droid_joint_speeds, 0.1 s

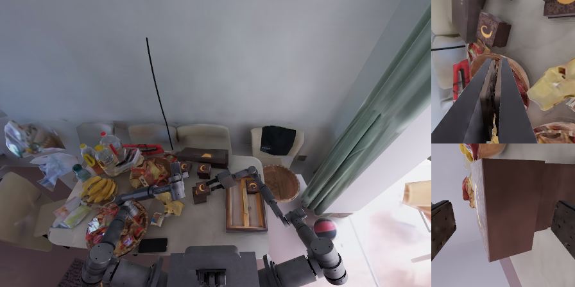R joints 146 -95 -94 -35 94 82 -4, 529 22 127, -19 92 -34, 7 -33 -94, 78. L joints 24 85 -52 -109 -31 123 4, 495 198 318, 56 11 -82, -80 -17 -57, 1. Camera -129 -16 1303, 66 0 -75, -2 -100 -1

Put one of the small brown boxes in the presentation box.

[0.02, -0.05, -0.01, 0.02, -0.01, -0.03, 0.00, 0.00, 0.00, 0.00, 0.00, 0.00, 0.00, 0.00, 0.00, 0.97]
